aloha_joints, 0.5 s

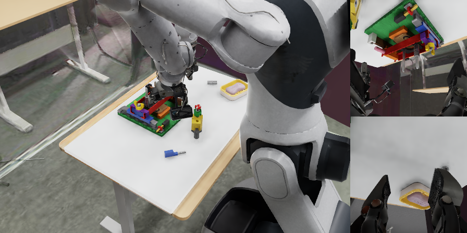R joints 21 -79 -69 -78 51 8 39, 413 -214 101, -9 -7 -99, 43 -90 2, 53. L joints -37 -64 63 -130 142 -29 0, 308 124 202, 28 -23 -93, 63 78 -1, 108. Camera -219 846 883, 43 -64 -64, -83 -56 0
[-0.645, -1.111, 1.098, -2.273, 2.479, -0.502, -0.005, 0.90, 0.361, -1.376, -1.207, -1.361, 0.884, 0.134, 0.689, 0.44]

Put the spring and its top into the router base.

[-0.645, -1.111, 1.098, -2.273, 2.479, -0.502, -0.005, 0.91, 0.268, -1.301, -1.254, -1.246, 0.733, -0.032, 0.758, 0.45]
